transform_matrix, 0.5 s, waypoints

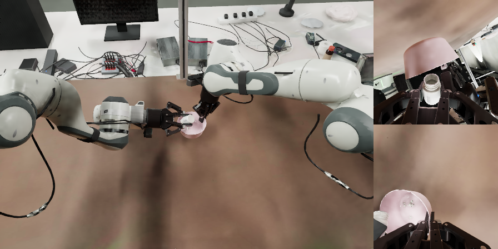R 597 -49 99, -13 21 -97, 50 -83 -24, 4. L 552 11 148, 1 -98 -18, 91 -7 42, 34. Camera -123 69 954, 63 -5 -78, -7 -100 0
right matrix: 0.858 0.498 -0.127 0.597 0.514 -0.833 0.206 -0.049 -0.003 -0.242 -0.970 0.099; gripper: 0.004
left matrix: 0.425 0.905 0.008 0.552 0.162 -0.067 -0.984 0.011 -0.891 0.420 -0.175 0.148; gripper: 0.034

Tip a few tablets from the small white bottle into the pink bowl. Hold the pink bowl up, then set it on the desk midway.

right matrix: 0.858 0.498 -0.126 0.597 0.514 -0.832 0.206 -0.050 -0.002 -0.242 -0.970 0.099; gripper: 0.000
left matrix: 0.753 0.658 0.003 0.544 0.341 -0.387 -0.857 0.011 -0.562 0.646 -0.516 0.145; gripper: 0.000
